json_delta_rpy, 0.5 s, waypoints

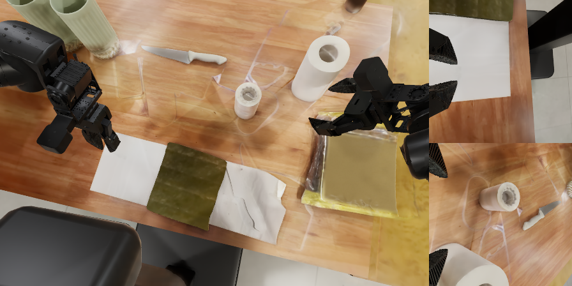R 494 -324 180, 25 59 -77, 92 -39 0, 95. L 276 205 121, -34 1 -94, 7 100 -1, 25. Camera 184 -157 853, 22 9 -97, 22 -97 -4

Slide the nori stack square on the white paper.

{"right": {"position": {"x": 0.0, "y": 0.0, "z": 0.1}, "rotation": {"roll": 0.0, "pitch": -0.2, "yaw": 0.4}}, "left": {"position": {"x": -0.8, "y": 1.6, "z": 0.0}, "rotation": {"roll": 0.2, "pitch": 0.1, "yaw": 0.0}, "grip": 0.28}}
